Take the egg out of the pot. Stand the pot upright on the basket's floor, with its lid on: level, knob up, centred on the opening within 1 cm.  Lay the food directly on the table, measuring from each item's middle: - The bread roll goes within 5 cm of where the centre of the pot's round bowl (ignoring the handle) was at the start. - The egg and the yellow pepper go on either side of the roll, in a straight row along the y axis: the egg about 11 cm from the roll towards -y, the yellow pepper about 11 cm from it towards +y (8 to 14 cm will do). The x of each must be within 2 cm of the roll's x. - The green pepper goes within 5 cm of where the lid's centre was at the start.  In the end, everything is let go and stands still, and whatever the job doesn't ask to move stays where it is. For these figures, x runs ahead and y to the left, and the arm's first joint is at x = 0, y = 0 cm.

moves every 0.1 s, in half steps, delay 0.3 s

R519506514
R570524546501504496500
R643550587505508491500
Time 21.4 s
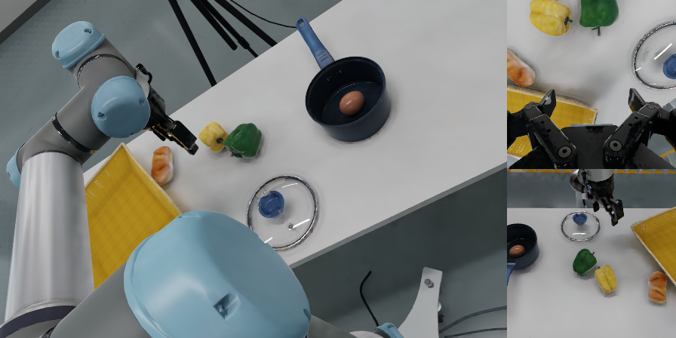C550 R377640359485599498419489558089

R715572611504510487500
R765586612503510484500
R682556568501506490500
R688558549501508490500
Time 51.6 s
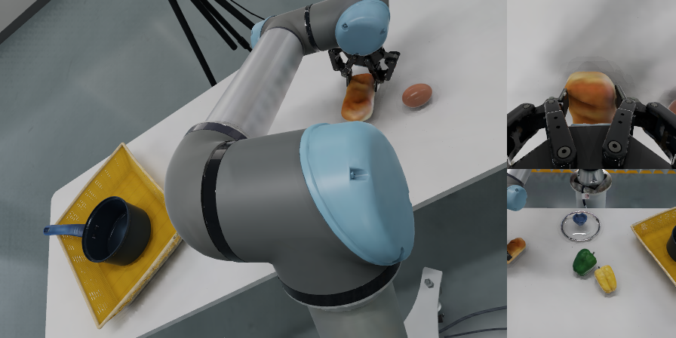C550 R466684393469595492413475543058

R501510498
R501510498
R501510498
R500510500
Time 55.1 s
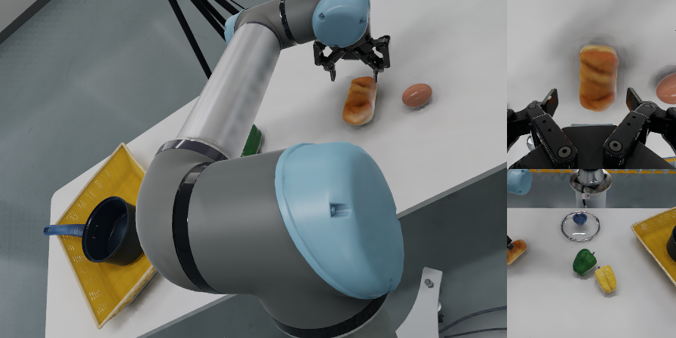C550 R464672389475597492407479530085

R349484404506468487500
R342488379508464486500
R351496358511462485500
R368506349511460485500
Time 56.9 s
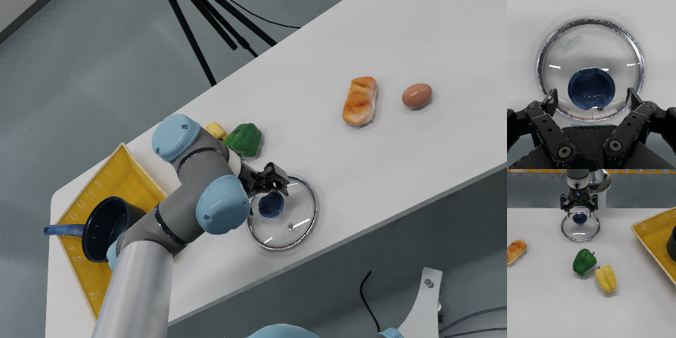C550 R411676332500600500404500474085

R501512498
hold
hold
hold
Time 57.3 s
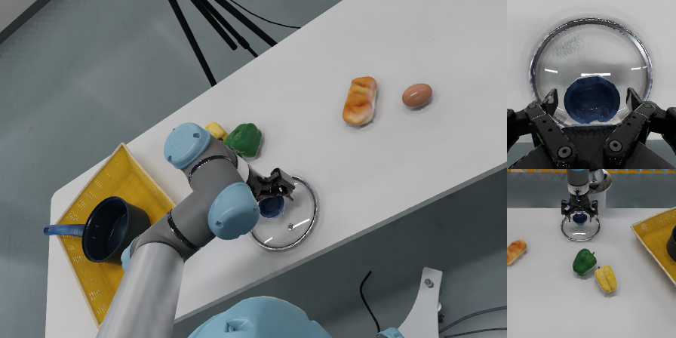C550 R411682332500600500404500474085

R502500501500500500460
R502500501500500500460
R500500500500500500460
R500500500500500500460
R500500500500500500460
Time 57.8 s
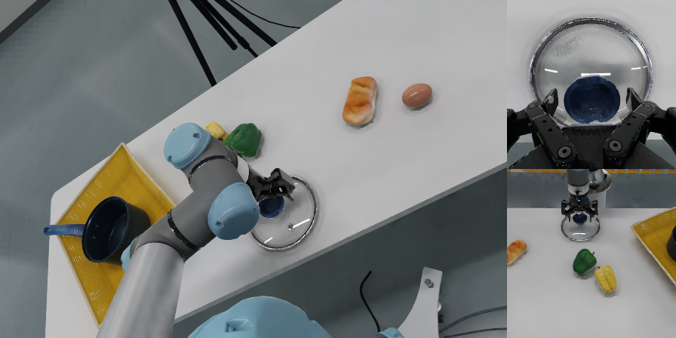C550 R411682332500600500404500474065

R500498500500500500460
R500476500500498500460
R498454499500494500490
R478418504500480500490
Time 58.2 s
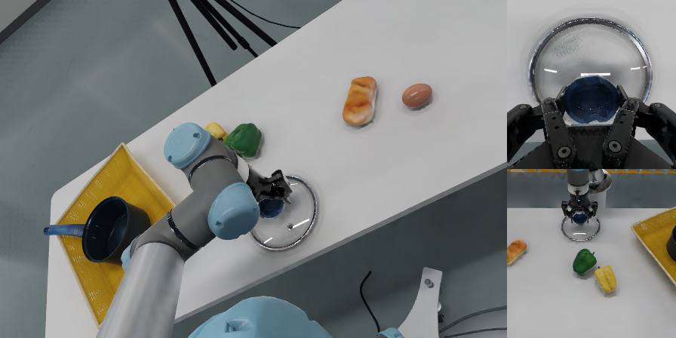C550 R411682332500600500404500474062

R461400503500466500490
R438390504502458501490
R430396502502458501490
R451436504500474500490
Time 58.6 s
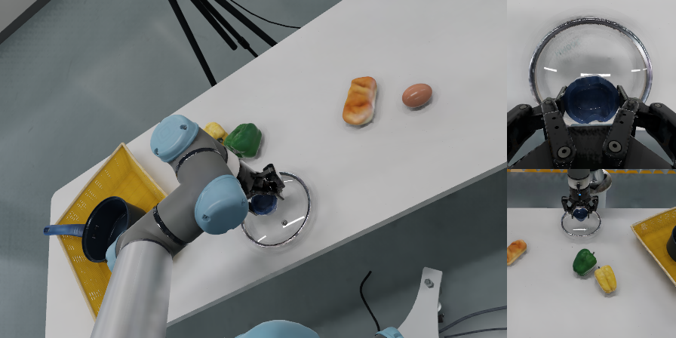C550 R407670332501600500407501464062

R479472502500490500490
hold
hold
hold
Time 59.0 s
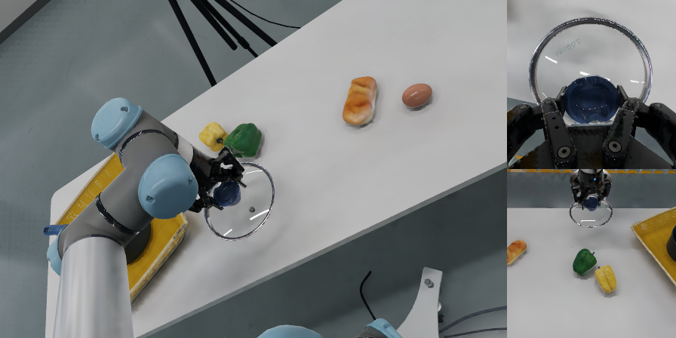C550 R399657332501600500415501447062

hold
R488498507500496500490
R447490522500488500490
R389478543500476500490
R329472554500466500490
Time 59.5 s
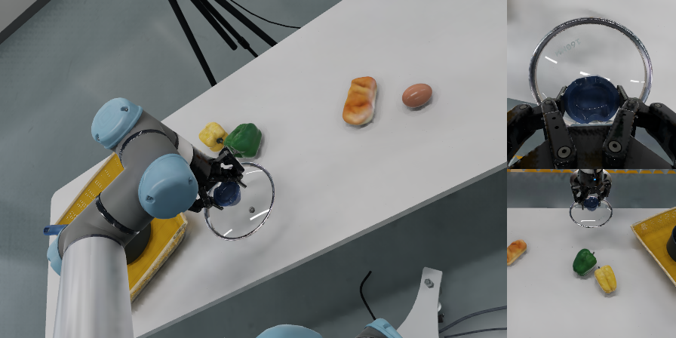C550 R397657333501600500416501447062

R281474554500458500490
R245482540500452500490
R225492519500450500490
R223504495500450500490
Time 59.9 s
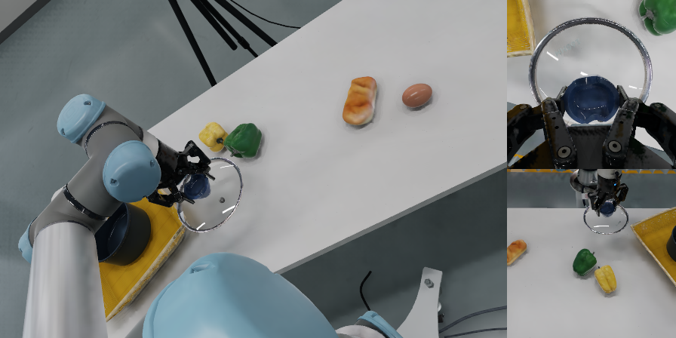C550 R372652341500600500426501432062

R239514473500454500490
R270520457500460500490
R322520454500468500490
R387514466498480499490
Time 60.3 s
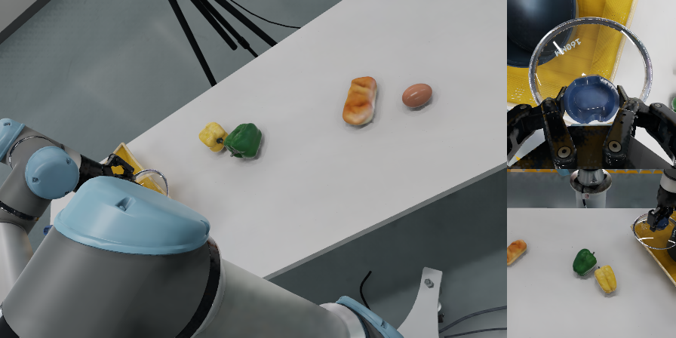C550 R322652341500600501451501413062

R452508485498490499490
R489502497
hold
hold
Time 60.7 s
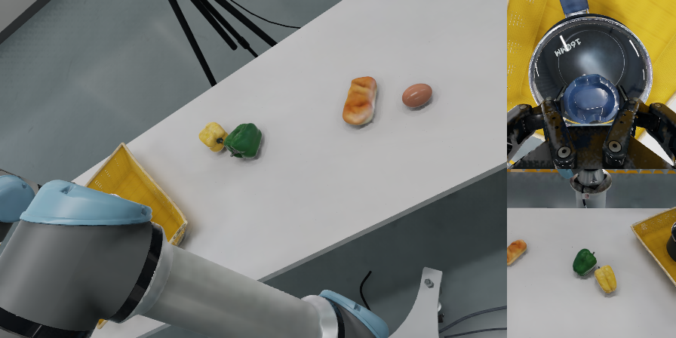C550 R297655335500600500465500406062

hold
R500504500
R500506500
R500508500
R500508500
R498508499
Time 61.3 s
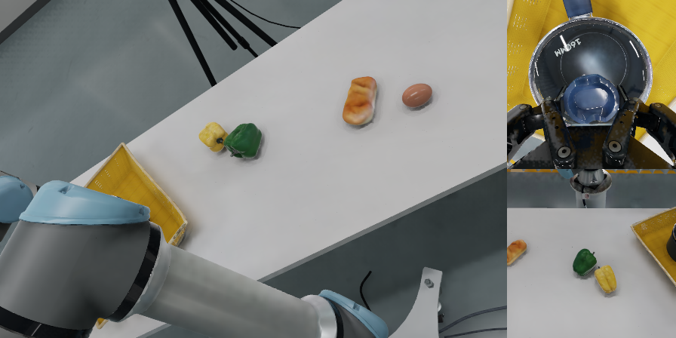C550 R297655335500600500465500406062

R498508499
R498508499
R500508500
R500506500
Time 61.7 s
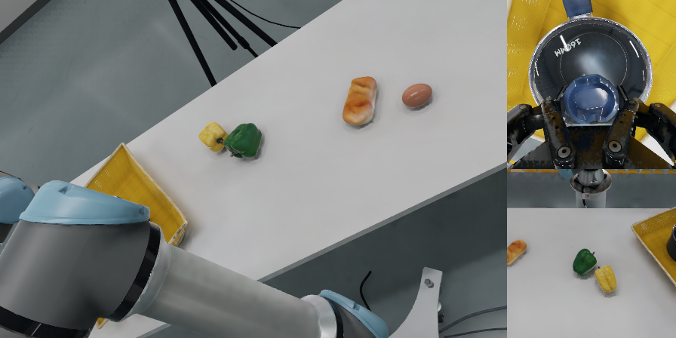C550 R297656335500600500465500406062

R500506500
R498508499
R498508499
R500508500
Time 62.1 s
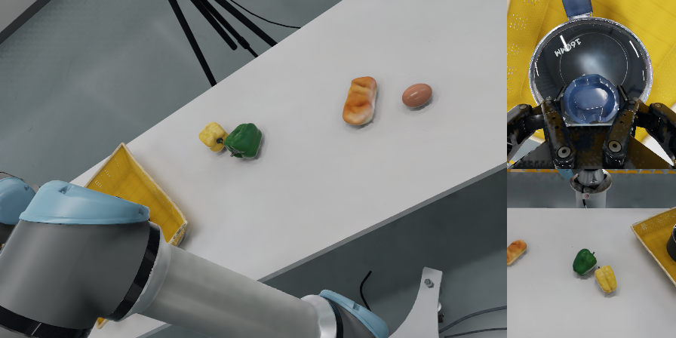C550 R297657335500600500465500406062

R501508498
R501508498
R500500500
hold
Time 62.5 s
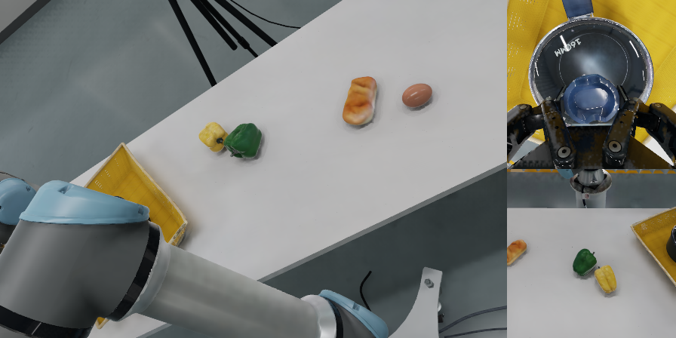C550 R297658335500600500465500406063

hold
hold
hold
R500500500500500500527
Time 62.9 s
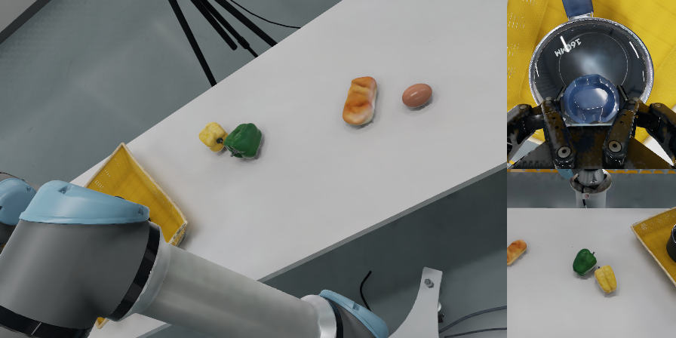C550 R297658335500600500465500406063

R500500500500500500527
R500500500500500500527
R500498500500500500522
R500478500500502500508
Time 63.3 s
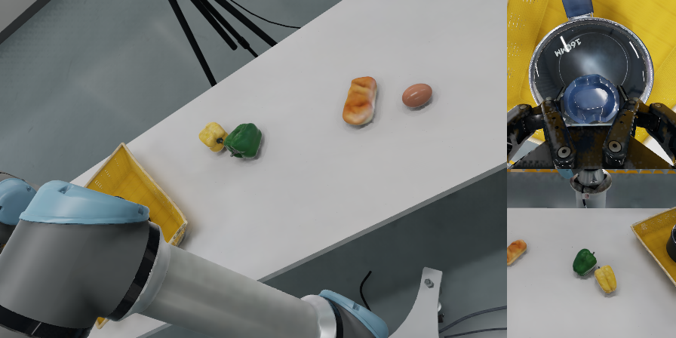C550 R297658335500600500465500406066

R502456501
R520424517500514500500
R539404531501524502500
R534430527501522502500
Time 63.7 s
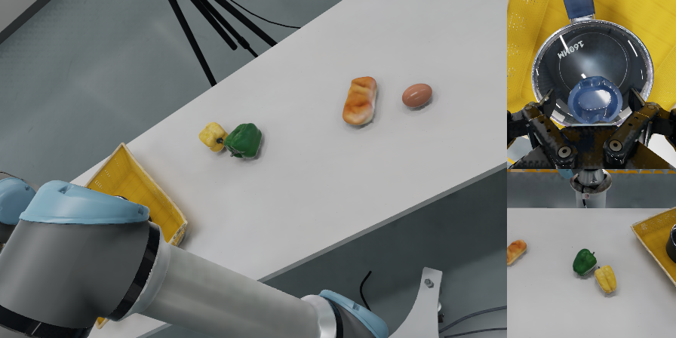C550 R297655335500600500464500407089

R514468510502510501500
hold
hold
hold
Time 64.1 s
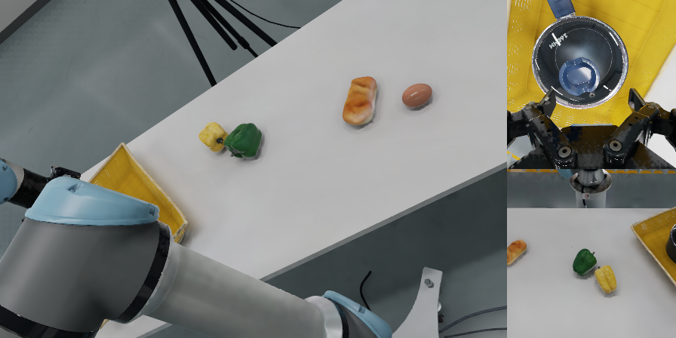C550 R302643339500600500454500411089

hold
R513508519500502500500
R551530566498512499500
R607558629498524499500
R666584676498534499500
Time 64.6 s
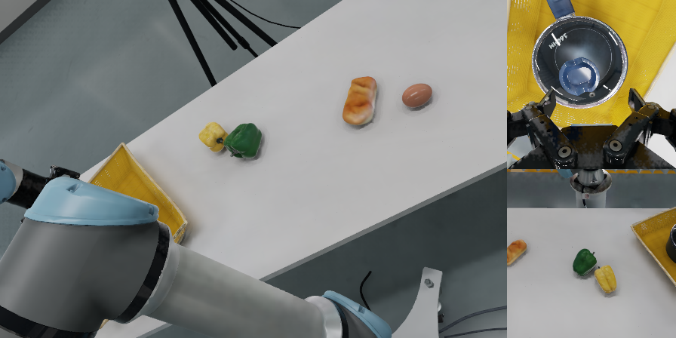C550 R302643339500600501454501411089

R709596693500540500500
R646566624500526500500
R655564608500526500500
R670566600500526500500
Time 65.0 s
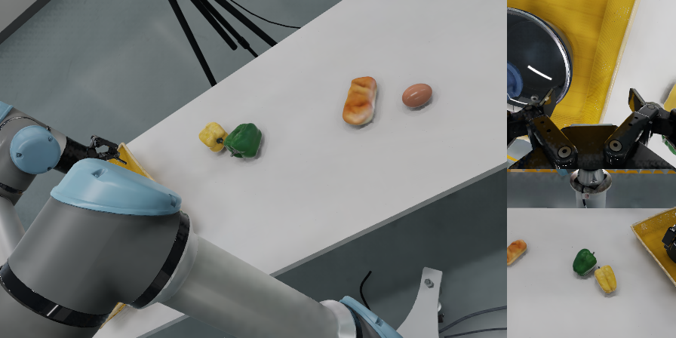C550 R332657371500600500436500423089

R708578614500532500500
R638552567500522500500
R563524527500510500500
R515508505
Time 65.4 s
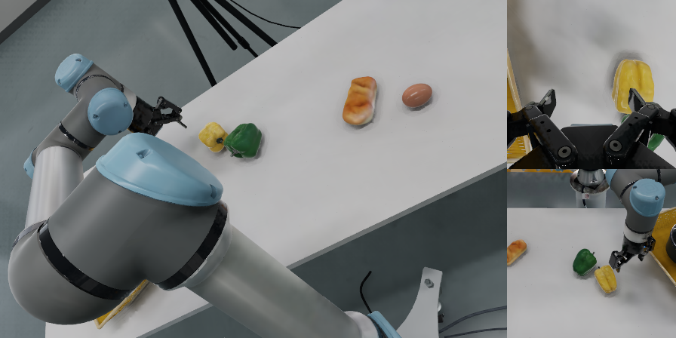C550 R360668387500600500425500434089

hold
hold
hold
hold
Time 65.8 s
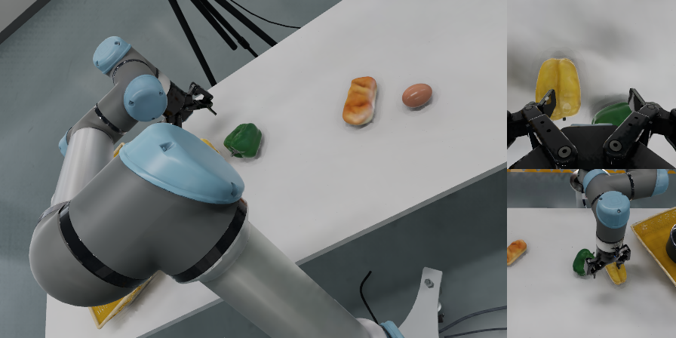C550 R367671391500600500422500437089

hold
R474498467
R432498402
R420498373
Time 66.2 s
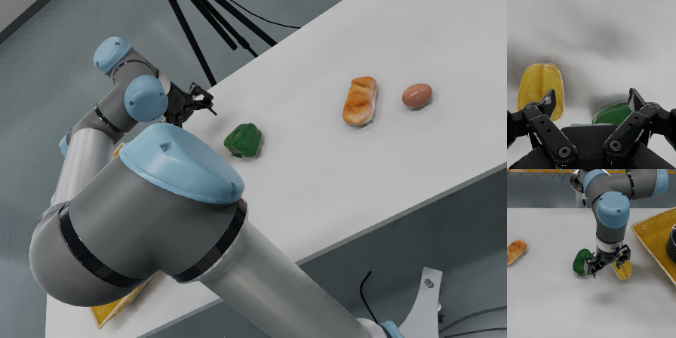C550 R367671391500600500422500437089

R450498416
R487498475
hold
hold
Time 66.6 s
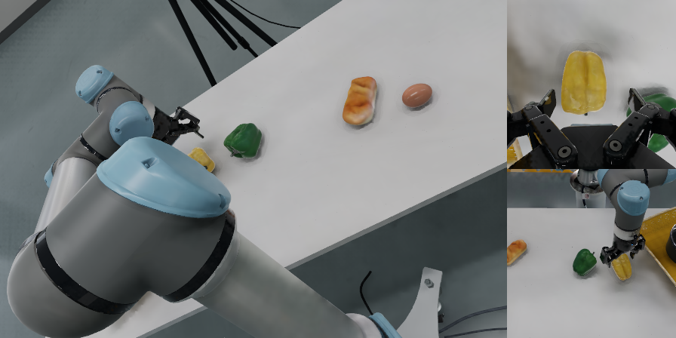C550 R357671374500600500422500437089

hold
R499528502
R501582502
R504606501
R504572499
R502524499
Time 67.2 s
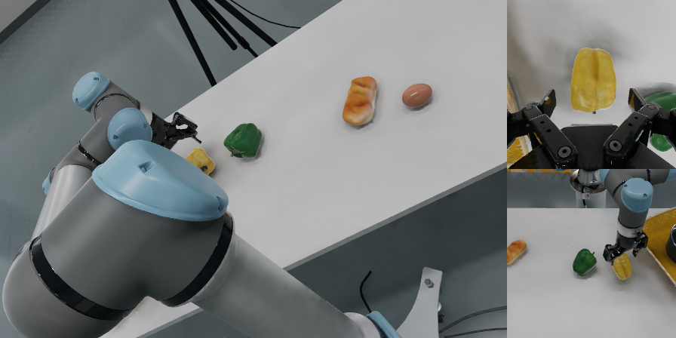C550 R356679374500600501422500437089

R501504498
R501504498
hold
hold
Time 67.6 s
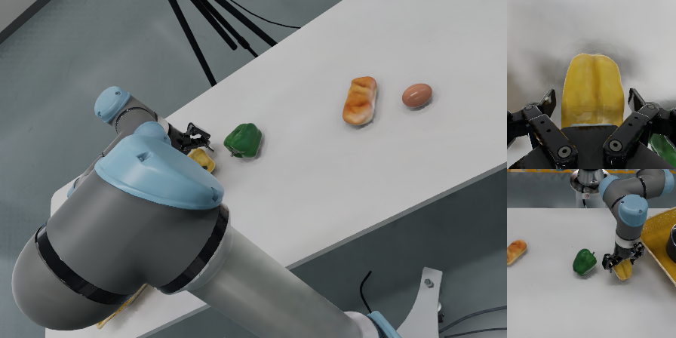C550 R357685374500600500422500437089

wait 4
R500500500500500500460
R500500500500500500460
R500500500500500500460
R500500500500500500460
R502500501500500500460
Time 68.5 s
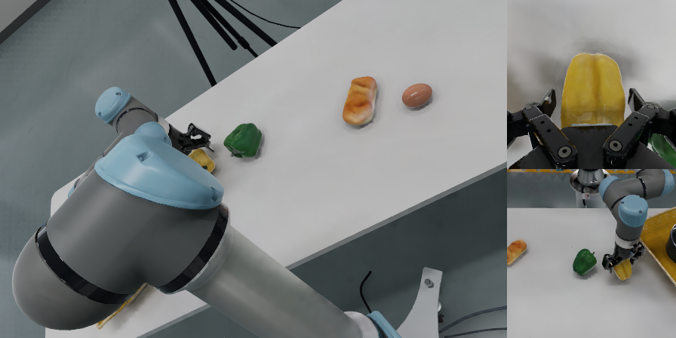C550 R357685374500600500422500437072

R502498501500500500460
R500478500500500500460
R500456500
R499414502500504500490
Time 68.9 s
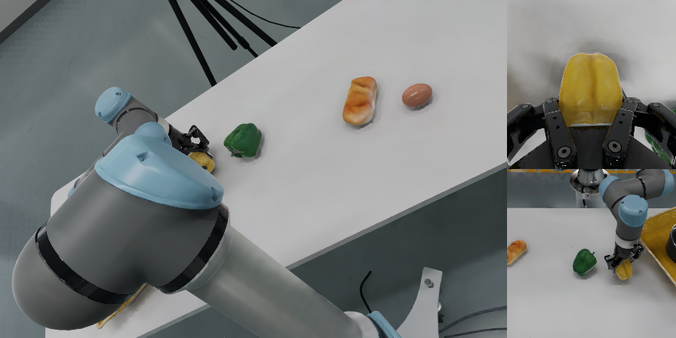C550 R357685374500600500422500437060

R499390502502506501490
R513378506502520501490
R527382508502532501490
R548388513500540500490
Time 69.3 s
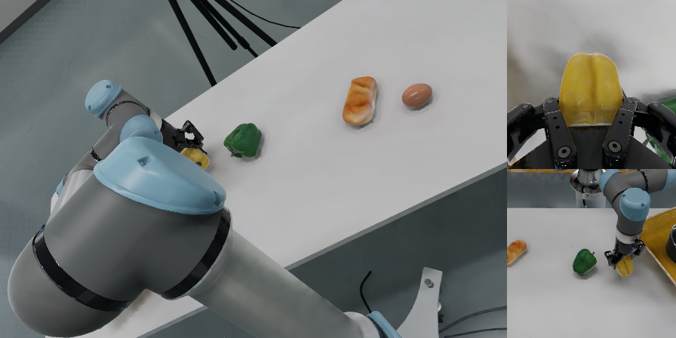C550 R357671374500600500421500439060

R557392513500540500490
R568398517502540501490
R570400517501540502490
R548436513501524502490
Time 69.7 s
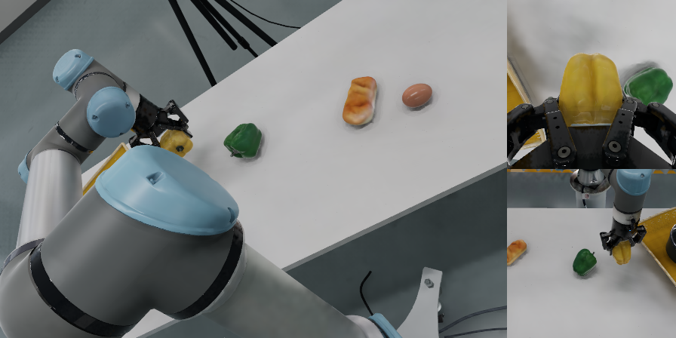C550 R365651376501600500409501460060

R519470506499510502490
hold
hold
hold
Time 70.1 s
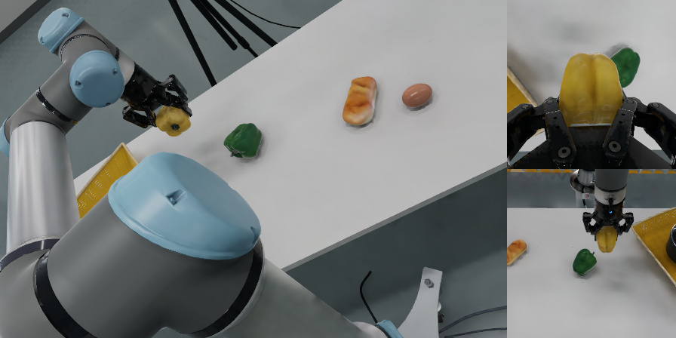C550 R373641378500600500404500473060

hold
R525518514500506500490
R592566549500520500490
R682630581500538500490
R758674587500550500490
R681622551500536500490
R686618529500534500490
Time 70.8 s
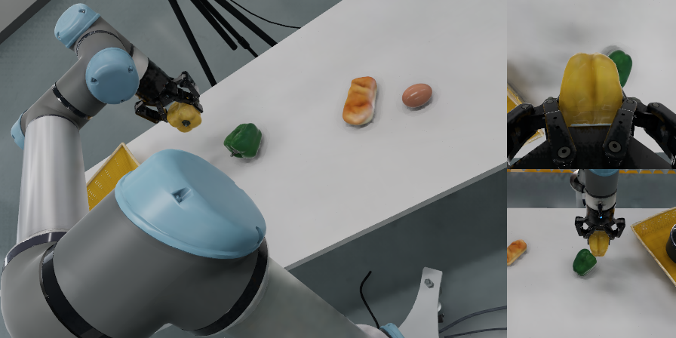C550 R393656387500600500401500488060

R679612511500534500490
R689614503498534499490
R587552497500516500490
R521514498
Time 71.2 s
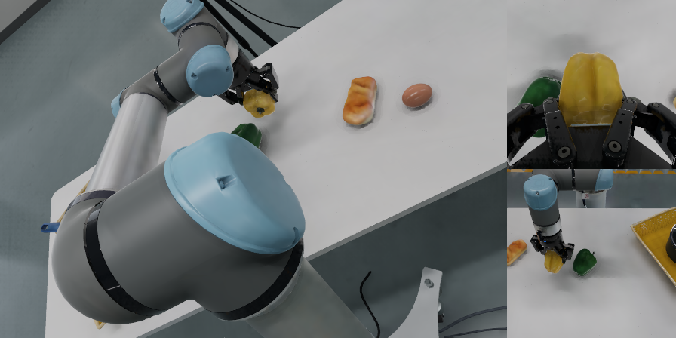C550 R425676393500600501400500509060

hold
hold
hold
hold
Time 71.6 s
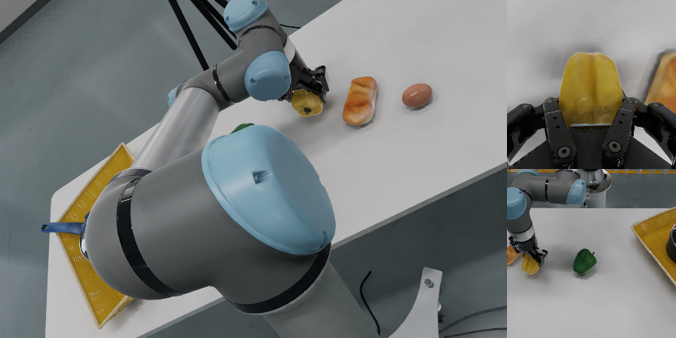C550 R436683393500600500401500516060

hold
R500502500
R500504500
R500506500
R500506500
R500508500
R500510500
R501510498
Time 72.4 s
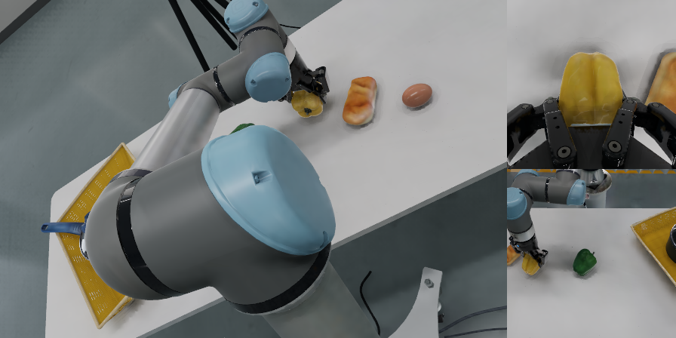C550 R436683393500600501401500516060

R501510498
R501508498
R500506500
R500504500
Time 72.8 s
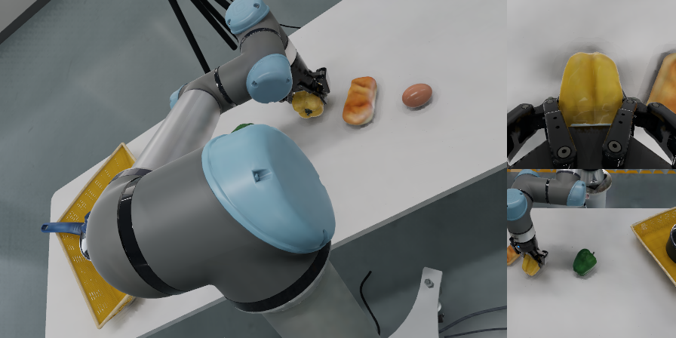C550 R436685393500600501401500516060

R500504500
hold
hold
hold
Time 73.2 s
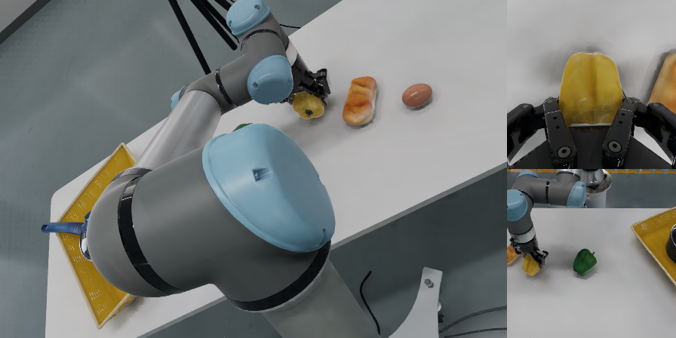C550 R436685393500600501401500516060

hold
R500500500500500500529
R500500500500500500529
R500498500500500500529
R500498500500500500524
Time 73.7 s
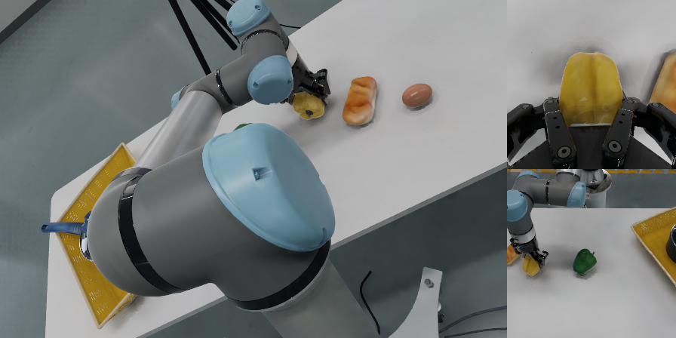C550 R436685393500600501401500516059

R500476500500500500510
R498454499
R475420492
R454404488
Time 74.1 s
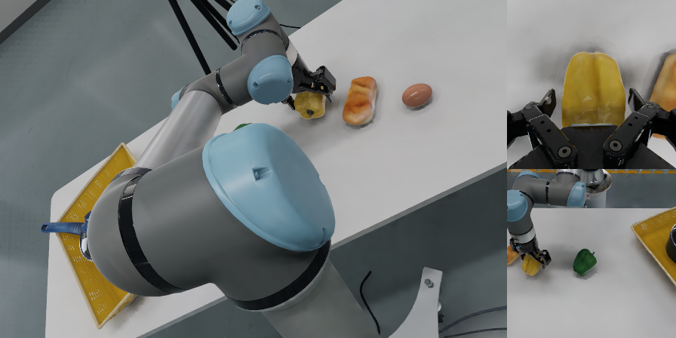C550 R436683393500600500401500516089

R459430490
R484468497
hold
hold
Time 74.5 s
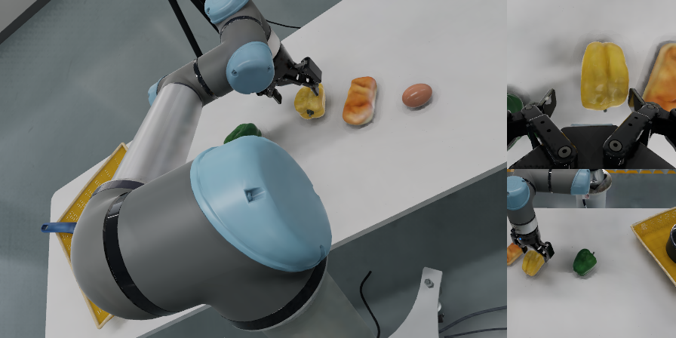C550 R430670391500600500401500515089

R448498492
R333496466
R234496432
R304496442
R372498455
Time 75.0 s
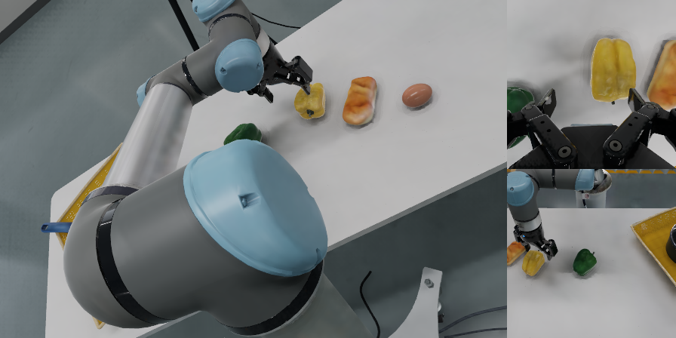C550 R420670390500600500401500516089

R453498482
R463498485
hold
hold
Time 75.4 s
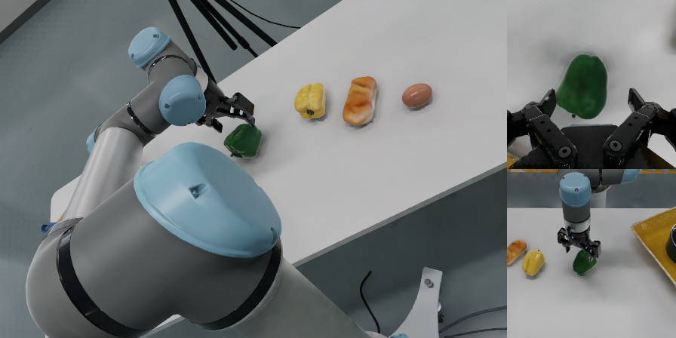C550 R389670380500600500401500515089

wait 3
R499530502
R499588502
R500614500
R501578496
R501524498
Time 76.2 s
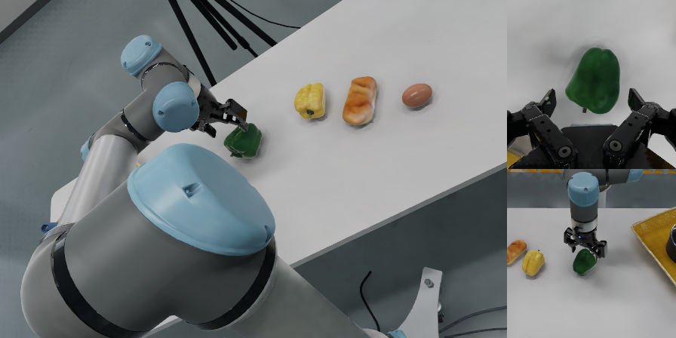C550 R389675381500600501401500516089

hold
hold
hold
hold
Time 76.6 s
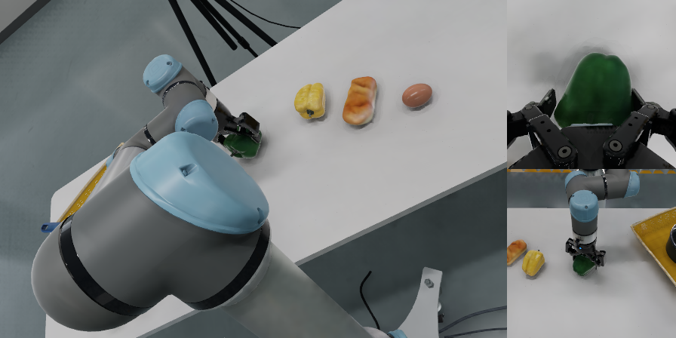C550 R389684380500600501401500516089

R500500500498500499460
R500502500498500499460
R500502500498500499460
R500504500500500500460
R501482498500500500460
R501458496502500501460
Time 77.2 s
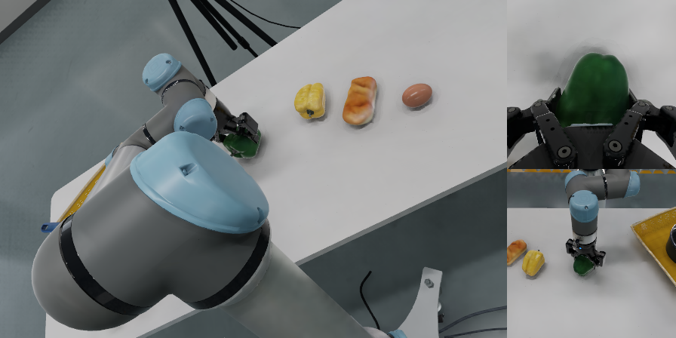C550 R389684380500600500401500516076

R510424474
R518406455
R516434461
R507472483
